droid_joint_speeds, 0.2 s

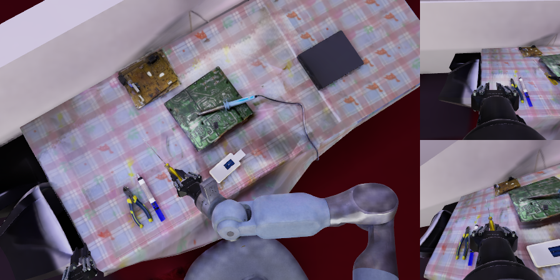R joints -8 47 -50 107 108 0 50, 553 -44 100, 67 28 -68, 2 -93 -37, 20. L joints -22 -10 70 -124 -111 21 -45, 494 298 188, 66 -3 -75, -5 -100 0, 26. Camera 481 -135 1089, 10 -7 -99, -52 -86 1

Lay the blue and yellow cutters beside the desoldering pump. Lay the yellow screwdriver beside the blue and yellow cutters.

[-0.16, 0.27, 0.05, -0.03, -0.14, 0.12, 0.11, 1.00, -0.09, 0.32, -0.07, -0.07, -0.08, 0.08, 0.01, 0.75]
